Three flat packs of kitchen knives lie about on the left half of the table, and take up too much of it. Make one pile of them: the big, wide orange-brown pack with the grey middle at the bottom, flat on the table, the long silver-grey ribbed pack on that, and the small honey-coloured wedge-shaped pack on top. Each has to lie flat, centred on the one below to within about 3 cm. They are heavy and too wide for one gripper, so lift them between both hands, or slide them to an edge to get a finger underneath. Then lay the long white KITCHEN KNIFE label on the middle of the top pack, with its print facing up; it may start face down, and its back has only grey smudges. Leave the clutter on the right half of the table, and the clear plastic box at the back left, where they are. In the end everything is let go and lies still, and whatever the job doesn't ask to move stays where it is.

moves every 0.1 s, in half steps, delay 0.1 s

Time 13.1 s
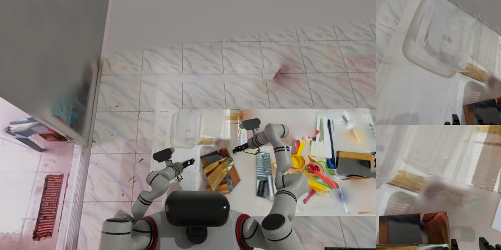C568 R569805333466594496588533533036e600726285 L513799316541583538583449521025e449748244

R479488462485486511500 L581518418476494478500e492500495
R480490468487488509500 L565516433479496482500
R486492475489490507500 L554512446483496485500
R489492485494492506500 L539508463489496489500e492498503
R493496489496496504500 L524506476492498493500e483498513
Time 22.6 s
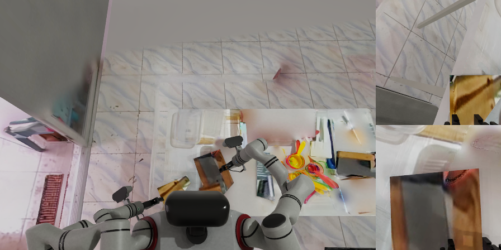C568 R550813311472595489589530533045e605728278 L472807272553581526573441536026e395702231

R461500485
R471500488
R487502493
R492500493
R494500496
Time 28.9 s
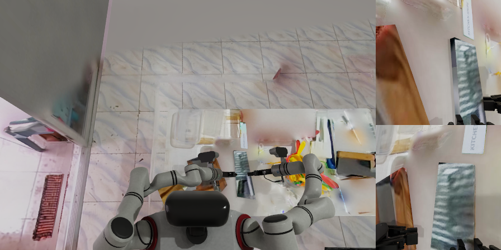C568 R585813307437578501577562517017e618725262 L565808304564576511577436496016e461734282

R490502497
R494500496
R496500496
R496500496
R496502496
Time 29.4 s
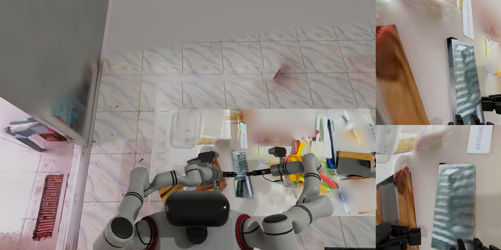C568 R584813307437577501576562517017e617726263 L565808304564576511577436496016e461734282

R496502496
R496502496
R496500496
R496500496
R496500496
R498502496
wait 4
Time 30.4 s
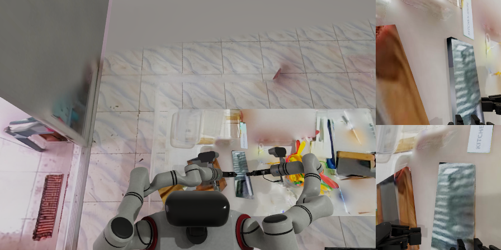C568 R584813306436577500576563517017e617726263 L565808304564576511577436496016e461733282

L502506498
L504512498
L504512494e507488513
L504510494e505484518
L502510502
L500510502
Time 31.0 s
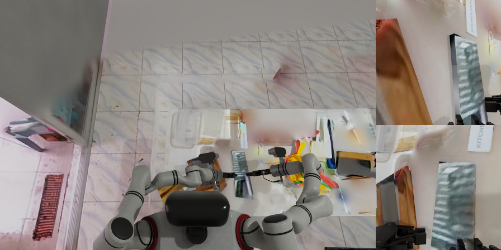C568 R584813306436577500576563517017e617726264 L565811304564576511577436496016e462732284

L502512498
L502512496e507490511
L502512496e507486515
L502510500
L500512500
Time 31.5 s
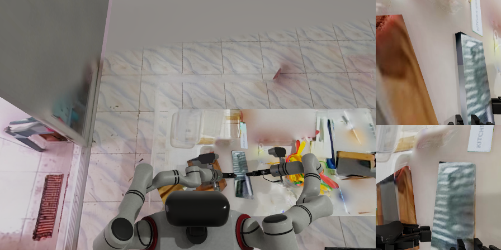C568 R584813306436577500576563517017e617726264 L565814304564576511577436496016e463730285

L500512498
L500500500500500500500
L500500500
hold
hold
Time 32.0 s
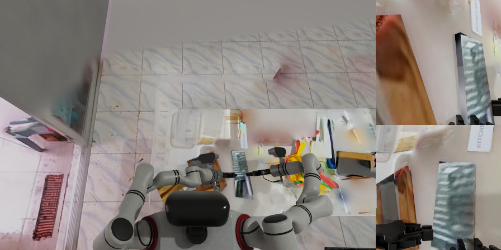C568 R584813306436577500576563517017e617726264 L566814305565575511576435496014e464730285

hold
hold
L506500496
R502502498 L512500497
R502504498 L516500497
R502506498 L516500497498500502500e525482512
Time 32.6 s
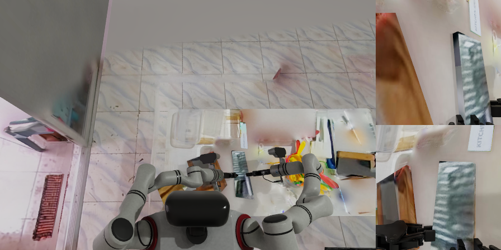C568 R584814306436577500576563517017e617726264 L568814305565576511576435496014e465730285

R496500500 L518494495498502498500e519480516
R500500500 L500500500500500500500
L500500500
hold
hold
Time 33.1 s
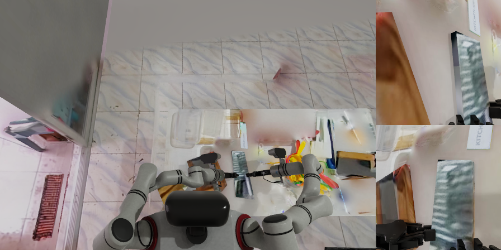C568 R584814305436577500576563517017e617726264 L568814304564576511577436496014e467729285

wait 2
R504500502 L502498498498500500500
R506500504500500498500 L502496498
R502500502 L504496500
R498500502 L506498500e513482513
R490498499 L514492499498502498500e513480515
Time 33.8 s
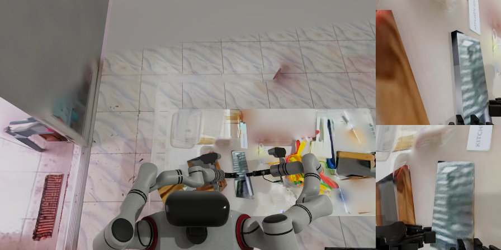C568 R585814306437578500577562517017e617726264 L569814304564576510577436498014e467729286

R482494499500498504500 L520484496500504496500
R474490496499498508500 L525478494499500492500
R466486495499498510500 L533472492501502488500
R466466495499498510500 L531452492501502488500
R468446496499498510500 L531432492501502488500e492476521
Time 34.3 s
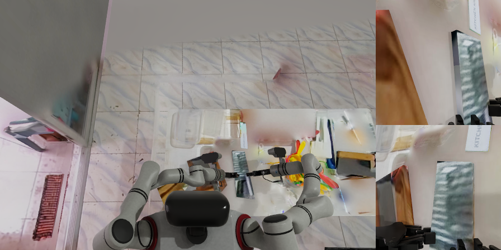C568 R584813306438578500577561516018e618725262 L569813304564577510577436497016e468726288

R472430498501496512500 L533416494501502488500e490468527
R470426498501496512500 L533412494503506488500
R470448498499498510500 L533436494501504488500
R470470498501498510500 L533460494501502488500
R468480498499496512500 L531468492501502490500
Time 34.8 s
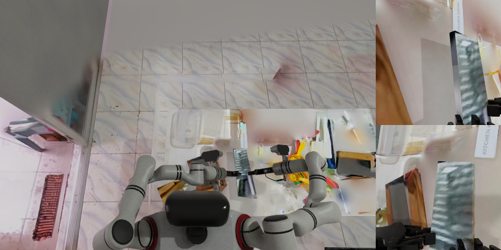C568 R585804306438578500577561517019e621723259 L569804304564576510577436497017e465722292

R468482498499496512500 L531468494501502490500
R468482498499498510500 L531470492501504490500
R468482496499498510500 L531472492501504488500
R468482498501496510500 L531472492499502488500
R468482498501496510500 L531470492499502488500
